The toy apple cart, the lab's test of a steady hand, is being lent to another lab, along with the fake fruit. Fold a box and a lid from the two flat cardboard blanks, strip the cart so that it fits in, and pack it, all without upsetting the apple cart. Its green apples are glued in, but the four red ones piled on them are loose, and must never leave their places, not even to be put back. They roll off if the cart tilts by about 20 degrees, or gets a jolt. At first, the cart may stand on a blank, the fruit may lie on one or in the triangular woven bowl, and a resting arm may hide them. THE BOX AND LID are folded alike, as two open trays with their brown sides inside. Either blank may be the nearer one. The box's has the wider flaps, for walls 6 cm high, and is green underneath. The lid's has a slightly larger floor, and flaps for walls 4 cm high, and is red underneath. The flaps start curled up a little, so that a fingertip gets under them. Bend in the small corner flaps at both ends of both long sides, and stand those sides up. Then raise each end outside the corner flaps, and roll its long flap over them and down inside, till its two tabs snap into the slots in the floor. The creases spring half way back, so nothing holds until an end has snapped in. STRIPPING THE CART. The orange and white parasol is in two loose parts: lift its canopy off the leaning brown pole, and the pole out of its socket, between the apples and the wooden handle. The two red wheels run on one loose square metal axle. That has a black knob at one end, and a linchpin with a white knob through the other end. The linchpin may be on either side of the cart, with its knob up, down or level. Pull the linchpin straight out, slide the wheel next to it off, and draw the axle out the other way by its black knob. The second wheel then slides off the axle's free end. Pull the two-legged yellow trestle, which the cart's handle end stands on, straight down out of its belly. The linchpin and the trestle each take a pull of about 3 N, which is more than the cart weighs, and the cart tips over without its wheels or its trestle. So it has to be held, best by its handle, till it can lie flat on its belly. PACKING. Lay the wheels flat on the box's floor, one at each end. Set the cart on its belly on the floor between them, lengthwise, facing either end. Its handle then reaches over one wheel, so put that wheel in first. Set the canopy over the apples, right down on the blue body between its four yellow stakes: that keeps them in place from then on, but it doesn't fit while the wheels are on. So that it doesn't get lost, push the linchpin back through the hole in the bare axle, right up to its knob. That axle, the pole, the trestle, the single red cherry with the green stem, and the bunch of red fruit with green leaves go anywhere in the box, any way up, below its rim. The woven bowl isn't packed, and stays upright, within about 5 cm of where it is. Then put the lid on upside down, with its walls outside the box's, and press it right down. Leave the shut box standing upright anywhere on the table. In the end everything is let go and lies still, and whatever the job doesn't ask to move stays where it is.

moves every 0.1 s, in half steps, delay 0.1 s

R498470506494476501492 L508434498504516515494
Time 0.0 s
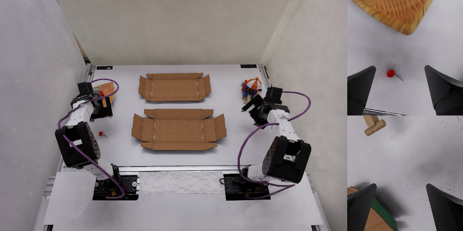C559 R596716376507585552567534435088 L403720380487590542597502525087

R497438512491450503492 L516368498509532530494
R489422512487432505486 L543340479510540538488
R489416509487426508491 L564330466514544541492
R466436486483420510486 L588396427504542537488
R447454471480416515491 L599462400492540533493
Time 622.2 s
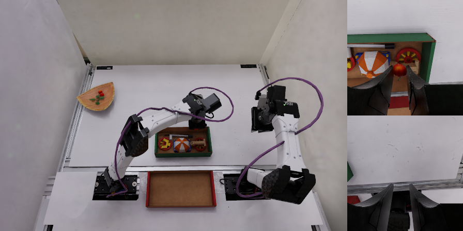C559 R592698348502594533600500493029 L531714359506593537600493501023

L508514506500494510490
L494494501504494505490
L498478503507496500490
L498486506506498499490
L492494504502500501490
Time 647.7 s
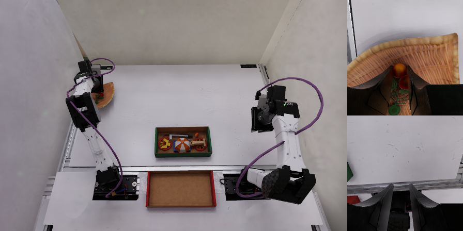C559 R592698348502594533600500493029 L387733434492583556600504508023

L499500504502500501491
L501500503500500500493
L499500504502500501494
L499500504502500501494
L498500506502500501504
L499500504
L497472512508500503500
L494446523511500505500
L495408518515500506500
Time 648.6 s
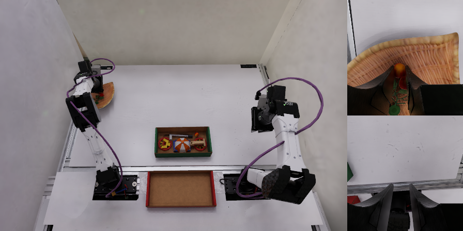C559 R592698348502594533600500493029 L387733433492583555600504507020

L496370517522500507500
L494334520535500512500
L490334532541500514500
L487336540545500516500
L486360546541500514500
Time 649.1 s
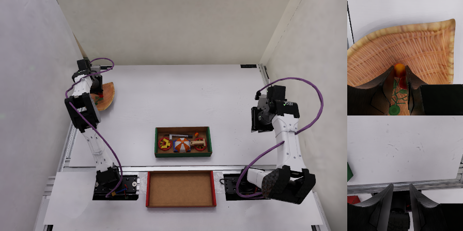C559 R592698348502594533600500493029 L389725429493585552600503507020

L489354534545500516500
L512342508537496513500
L512342511537496513500
L506342526541496514500
L522338515537494510500
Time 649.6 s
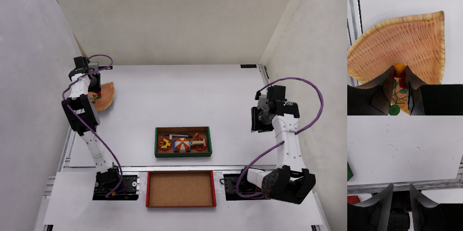C559 R592698348502594533600500493029 L390716425491584554600506508020

L544370496524490504500
L563386478514488500500
L575394471512484496500
L552404487516486498500
L549414485516480498500
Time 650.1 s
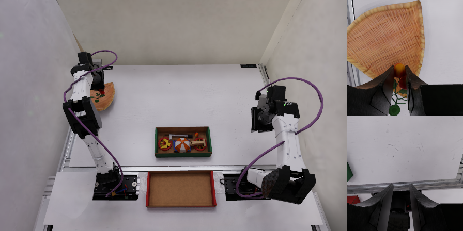C559 R592698348502594533600500493029 L402709418492587548599503510020

L548424482516476498500
L560426473516472498500
L545420487520478499500
L552418492526478501500
L552422492528476502500
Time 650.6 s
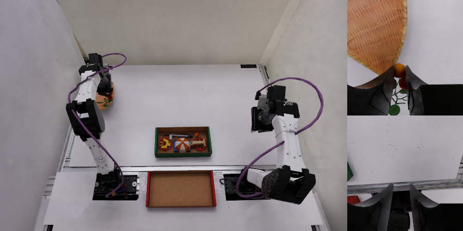C559 R592698348502594533600500493029 L413709410491592539598502518020

L560430480525472502500
L543426498529476503500
L550426500532478503500
L551432496532478503500
L559436484529476503500
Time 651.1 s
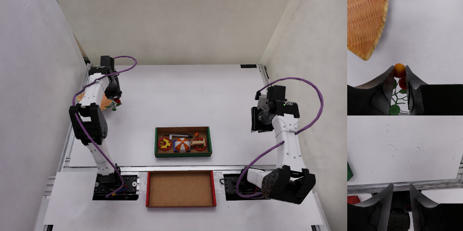C559 R592698348502594533600500493029 L424709400487593534596504527020

L544434499530480501500
L553434500533482501500
L554438495533480501500
L562442484532478503500
L547438498533482501500
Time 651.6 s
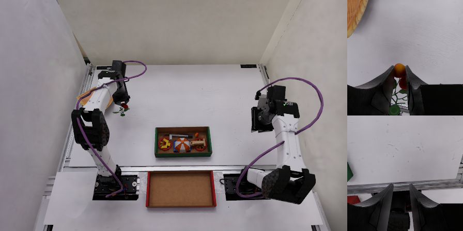C559 R592698348502594533600500493029 L435709392482593531594507533020

L553438500534484499500
L554444495534482499500
L562448484533482501500
L552448494534486499500
L557446495536488498500
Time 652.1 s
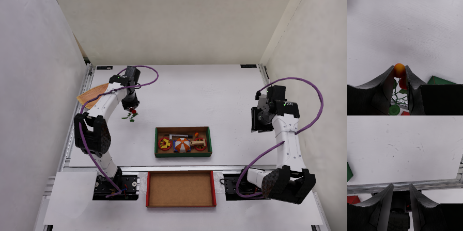C559 R592698348502594533600500493029 L447708383478592532593510534020

L557446495537486496500
L565448486536488498500
L557448495535490495500
L559450494536494493500
L558452493539496493500
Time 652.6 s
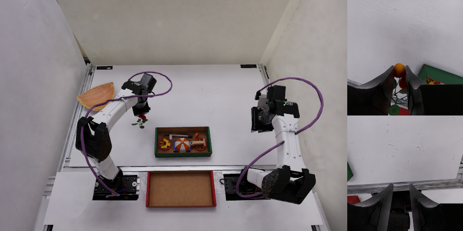C559 R592698348502594533600500493029 L458707376477591535593511534020

L568452486539498493500
L561450496537500491500
L564448498538500490500
L564452495539498488500
L573452485539500488500
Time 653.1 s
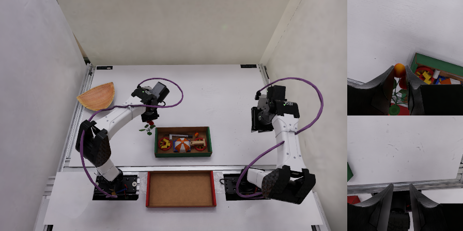C559 R592698348502594533600500493029 L468707369476588541595512530020

L565452493537500484500
L567460497535496485500
L565472501531492483500
L572478501530490484500
L576484498526494484500
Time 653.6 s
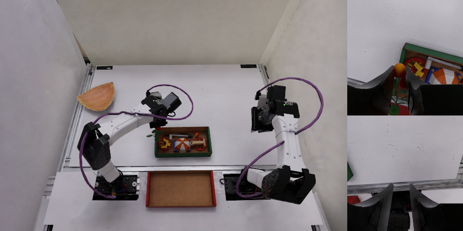C559 R592698348502594533600500493029 L479707361479585548596510525020

L560498512525492485500
L545498523523490484500
L535496531524490482500
L532498531524490482500
L532496531524492482500
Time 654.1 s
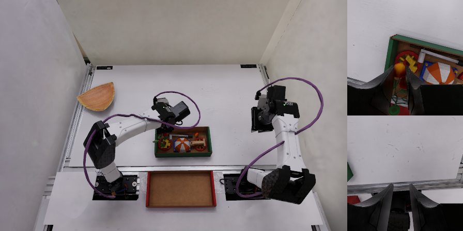C559 R592698348502594533600500493029 L484713357477585548596512526020

L534494532525494481500
L535486534525494481500
L535480534524496482500
L534472535524496482500
L532470534524496482500
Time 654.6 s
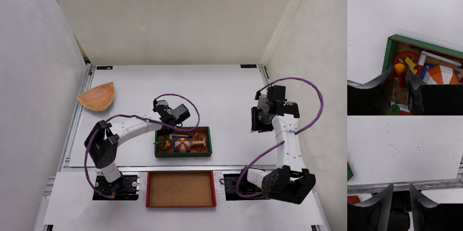C559 R592698348502594533600500493029 L484716357476585548596512527020

L532470534524496482500
L529474532520496485500
L525478527516498484500
L522482525512498486500
L523480523513498487500
L526480522513500487500
L526480522515500486500
L528476524516500484500
L528476524516500484500
L526476522515500486500
L526476522515500486500
L526476522515500486500
L526476522515500486500
L526476522515500486500
L526476522515500486500
L526476522515500486500
L526476522515500486500
L526476522515500486500
L526476522515500486500
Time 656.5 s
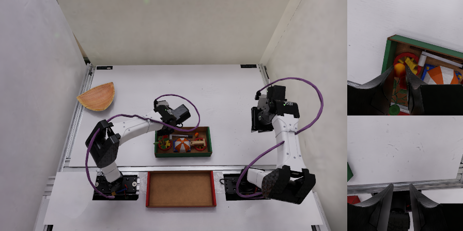C559 R592698348502594533600500493029 L484717357476585548596512527020

L523476520513498485500
L518478517511498488500
L511478512508498491500
L508478510507500493500
L506480509507500493500
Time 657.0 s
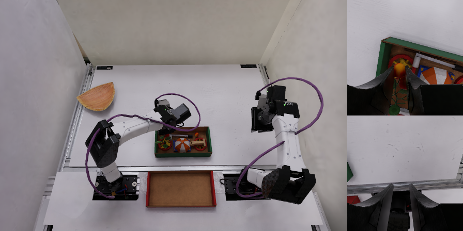C559 R592698348502594533600500493029 L486716359479584550596508527020

L506480509507500493500
L507480507507498493500
L505480506506498495500
L503480507506498495500
L503480507506500495500
L503480507506500495500
L504480505506500495500
L504480505506498495500
L504480505505498496500
L503480507505498496500
L501480506505500496500
L501482506505500496500
L502482504505500496500
L502482504505498496500
L502482504505498496500
L501482506505498496500
L501482506505500496500
L501482506505500496500
L502482504505500496500
L502482504505498496500
L502482504505498496500
L501482506505498496500
L501482506505500496500
L501482506505500496500
L502482504505500496500
L502482504505498496500
L502482504505498496500
L501482506505498496500
L501482506505500496500
L501482506505500496500
L502482504505500496500
L502482504505498496500
L502482504505498496500
L502482504505498496500
L501482506505500496500
L501482506505500496500
L501482506505500496500
L502482504505498496500
L502484504505498496500
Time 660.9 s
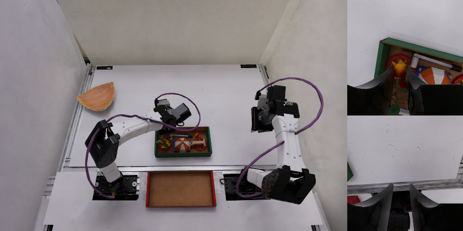C559 R592698348502594533600500493029 L487716359480584551596506527020

L502484504
L499488504
L499488504
L501488503
L501488503
L501488503
L499488504
L499488504
L501490503
L501492503
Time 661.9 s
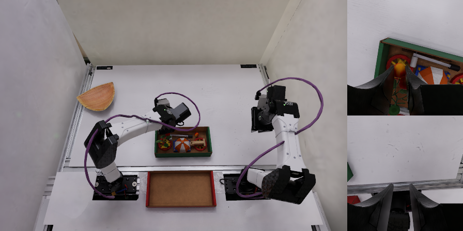C559 R592698348502594533600500493029 L487715360481584551596505527020

L501494503
L499492504
L506508509505496496500
L513524513507494493500
L513542513507492493500
L508558510507492497500
L501552506502494501500
L501554506501494503500
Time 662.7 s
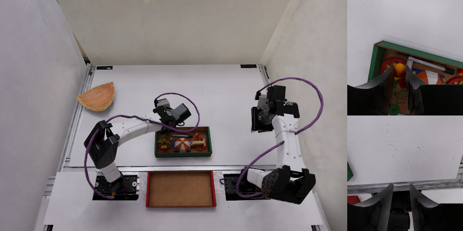C559 R592698348502594533600500493029 L489717362483582555595500530020

L499556504499494504500
L497560501498494506500
L494556498498496506500
L494550498498496506500
L494546498499496504500
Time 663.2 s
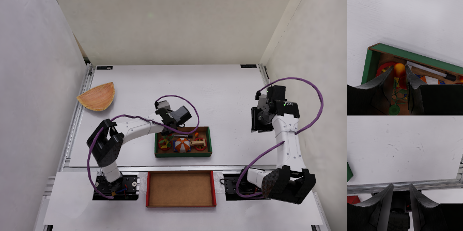C559 R592698348502594533600500493029 L489722362482581555595500532020

L494546498498496506500
L492544497497496505500
L493540496496498507500
L492534494496498507500
L492534494496498507500
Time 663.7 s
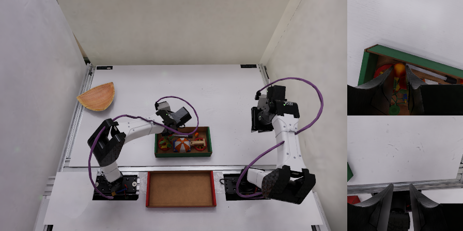C559 R592698348502594533600500493029 L489724363482581556595499532020

L488536489492500509500
L484538484489502509500
L484538484488502511500
L485536483488502511500
L485536483489502509500
L485536483489502509500
L487534484489502509500
L487534484489502509500
L487534484489502509500
L487534484489502509500
L487534484489502509500
L487532484490502508500
L490524486491502506500
L497512491
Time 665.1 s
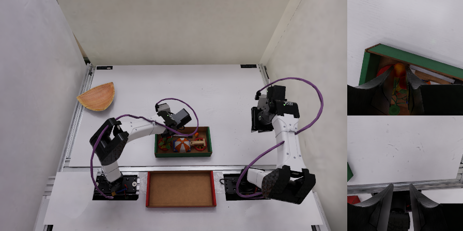C559 R592698348502594533600500493029 L487728361478582553595504532020

L503504495
L502502497
L502502497
L502502497
L502502497
L502502497
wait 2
R464502468497504512500 L506504502499500497500
R425504437491508523500 L511508505503500495500
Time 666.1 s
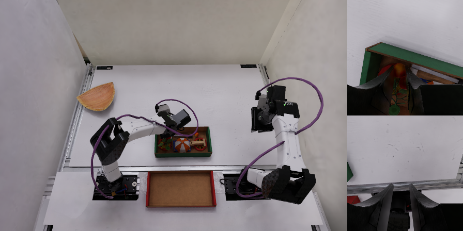C559 R591698348502594533600500493029 L487728361479583552595505532020

R402512406482518526500 L511508505503500495514
R396520383473528525500 L510504507503500495514
R399526378465526520500 L507502507502500497512
R402530378461522515500 L507502507
R403530379459510506500 L517460500506500492500
